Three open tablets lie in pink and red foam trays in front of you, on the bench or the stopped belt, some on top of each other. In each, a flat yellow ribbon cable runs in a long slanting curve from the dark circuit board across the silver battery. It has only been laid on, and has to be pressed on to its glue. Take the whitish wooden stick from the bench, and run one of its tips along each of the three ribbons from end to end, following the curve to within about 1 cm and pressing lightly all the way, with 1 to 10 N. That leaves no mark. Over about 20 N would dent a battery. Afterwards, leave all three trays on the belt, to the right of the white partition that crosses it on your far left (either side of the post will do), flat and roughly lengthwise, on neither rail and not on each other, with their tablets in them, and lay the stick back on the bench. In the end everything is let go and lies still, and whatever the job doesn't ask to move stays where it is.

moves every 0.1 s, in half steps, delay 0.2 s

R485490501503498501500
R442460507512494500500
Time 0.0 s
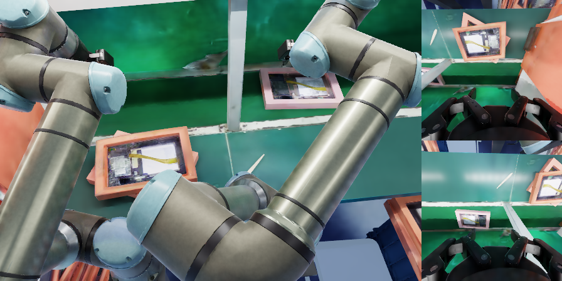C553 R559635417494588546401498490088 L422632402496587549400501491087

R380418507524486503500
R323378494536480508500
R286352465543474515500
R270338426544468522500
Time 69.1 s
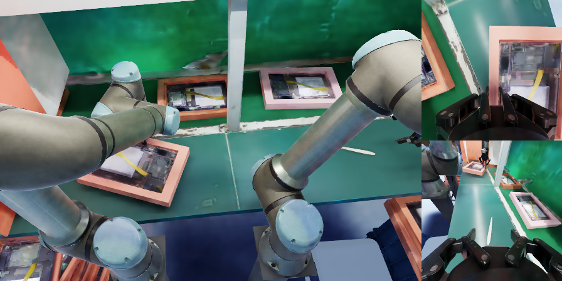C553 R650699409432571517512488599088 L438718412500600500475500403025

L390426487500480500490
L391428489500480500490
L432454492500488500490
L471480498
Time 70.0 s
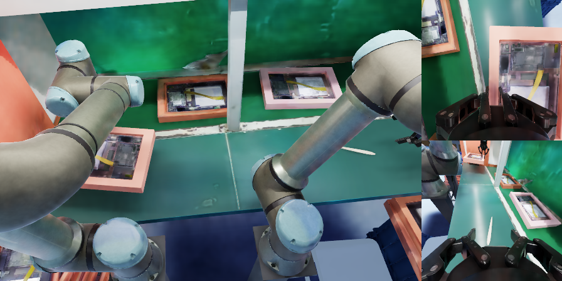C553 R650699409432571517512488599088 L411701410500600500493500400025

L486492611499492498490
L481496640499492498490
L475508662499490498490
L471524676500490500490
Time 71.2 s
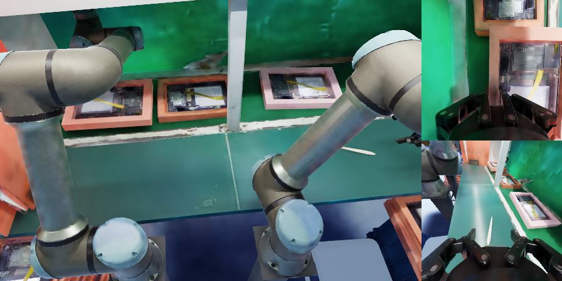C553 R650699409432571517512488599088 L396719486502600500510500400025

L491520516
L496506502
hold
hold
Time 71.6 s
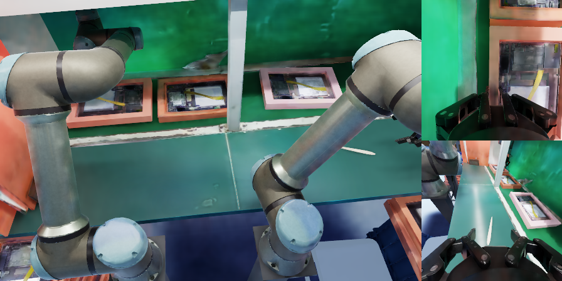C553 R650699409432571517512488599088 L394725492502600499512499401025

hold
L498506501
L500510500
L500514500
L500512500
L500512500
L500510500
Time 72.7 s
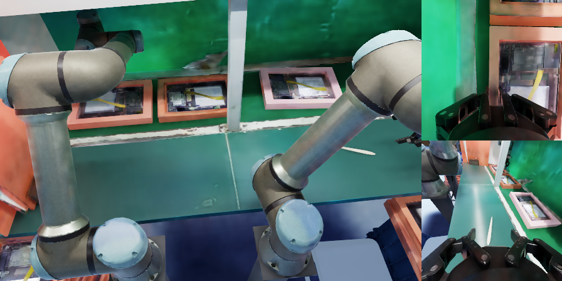C553 R650699409432571517512488599088 L394728492502600500512499401029

L501474497500500500540
L501450493500500500531
L503430469501500502519
L506428444501500502507
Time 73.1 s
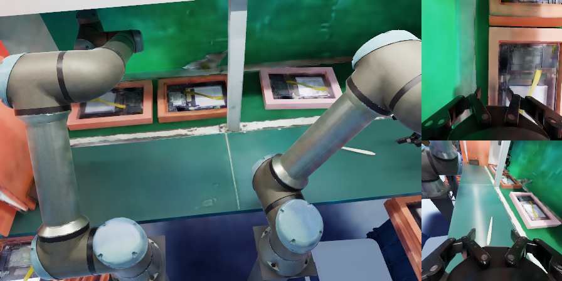C553 R650699409432571517512488599088 L394725491502600500512499401074

L508430423
L509432422
L510434419
L509432422
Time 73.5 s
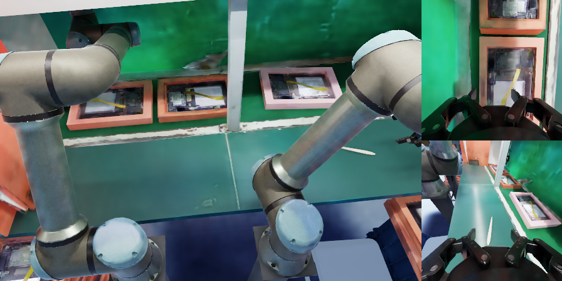C553 R650699409432571517512488599088 L395713481502600500512500401087

L507458450
L503482480
hold
hold
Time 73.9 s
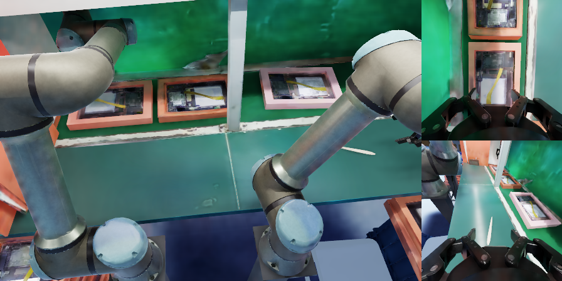C553 R650699409432571517512488599088 L396702470502600500512500401087

hold
hold
hold
hold
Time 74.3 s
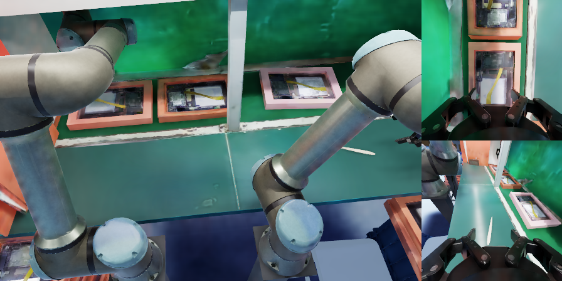C553 R650699409432571517512488599088 L396702470502600500512500401087

hold
hold
hold
hold
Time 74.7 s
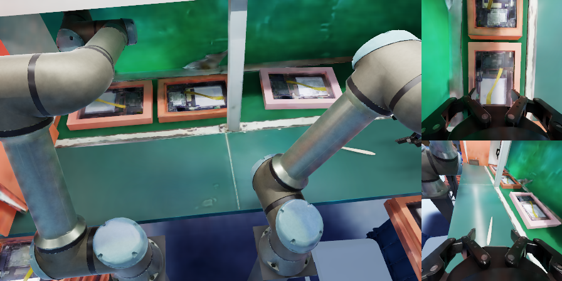C553 R650699409432571517512488599088 L396703470502600500512500401087

hold
hold
hold
hold
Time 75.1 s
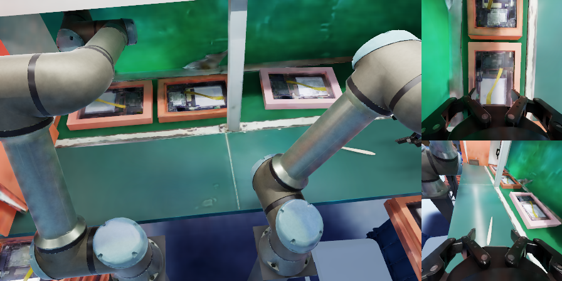C553 R650699409432571517512488599088 L396703470502600500512500401087

done
